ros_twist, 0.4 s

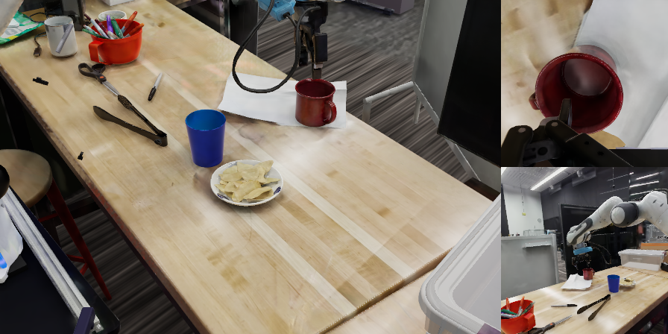R 739 -53 98, -7 -13 -99, 43 89 -15, 88. Camera -95 -855 690, 51 62 -60, 77 -64 0

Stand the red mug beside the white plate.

twist: {linear: {x: 0.000, y: -0.001, z: 0.000}, angular: {x: -0.01, y: 0.00, z: 0.00}}
gripper: {position: 0.088}
